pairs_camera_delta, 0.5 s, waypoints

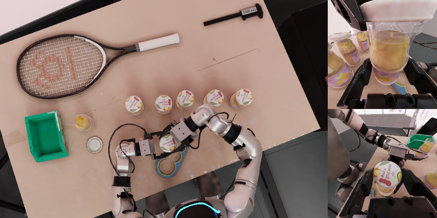R 12 118 1219, -70 62 36, -63 -77 11, 58. L 23 121 1288, 98 -18 9, 19 98 -9, 60. Camera 1392, 0 -10 -99

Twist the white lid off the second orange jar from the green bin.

R: position x=-1 y=-4 z=-12 rotation rx=+0.2 ry=-0.5 rz=-0.3 grip=-14 | L: position x=-4 y=+0 z=+1 rotation rx=-1.3 ry=+0.1 rz=+0.0 grip=-17
